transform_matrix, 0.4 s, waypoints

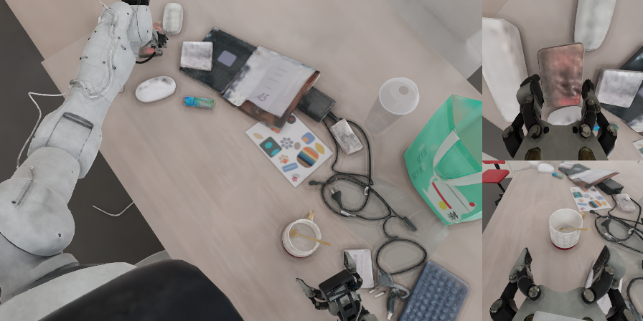R 372 -65 82, 16 92 -37, 99 -17 1, 120. L 398 689 50, 24 33 -91, 81 -58 0, 75. Camera 200 10 1035, 18 24 -95, 79 -61 0
right matrix: 0.054 0.985 0.161 0.372 0.366 -0.170 0.915 -0.065 0.929 0.009 -0.370 0.082; gripper: 0.120
left matrix: 0.530 0.814 0.238 0.398 0.744 -0.581 0.331 0.689 0.408 0.002 -0.913 0.050; gripper: 0.075

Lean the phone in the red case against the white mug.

right matrix: 0.054 0.985 0.161 0.372 0.365 -0.170 0.915 -0.064 0.929 0.010 -0.369 0.082; gripper: 0.067
left matrix: 0.574 0.768 0.285 0.398 0.717 -0.639 0.277 0.664 0.395 0.045 -0.918 0.059; gripper: 0.034
